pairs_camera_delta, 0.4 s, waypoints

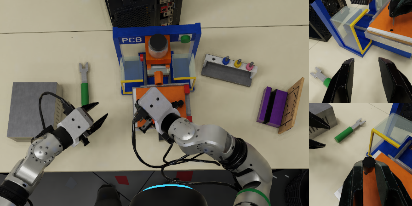R -33 2 849, -63 -40 66, 66 -72 20, 14. L -132 19 859, 64 -52 57, 63 78 0, 31. Camera 938, 0 -28 -96

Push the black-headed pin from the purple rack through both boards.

R: position x=-4 y=-3 z=+1 rotation rx=+0.2 ry=-0.8 rz=+0.0 grip=-14 | L: position x=+0 y=+0 z=+0 grip=+1
